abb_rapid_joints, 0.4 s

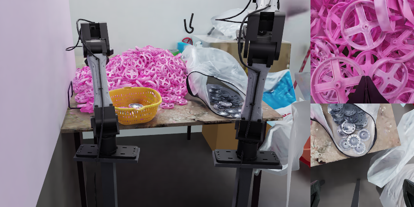R joints -14 78 99 -85 -6 -12, 274 -280 306, 44 -1 -90, -1 -100 1, 98. L joints 19 131 120 -51 17 41, 541 365 128, 52 -13 -84, -41 -91 -11, 1. Camera -869 18 554, 92 6 -38, 6 -100 1
T_ROB_R: MoveAbsJ [-13.9,78.1,99.0,-85.1,-5.7,-11.9], vmax, fine, tool0;
T_ROB_R: g_MoveTo 97.9;
T_ROB_L: MoveAbsJ [19.1,130.5,119.7,-50.8,17.4,40.9], vmax, fine, tool0;
T_ROB_L: g_MoveTo 1.0;

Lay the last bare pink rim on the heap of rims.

T_ROB_R: g_MoveTo 98.1;
T_ROB_L: MoveAbsJ [19.8,131.2,114.1,-42.2,18.3,41.7], vmax, fine, tool0;
T_ROB_L: g_MoveTo 0.0;
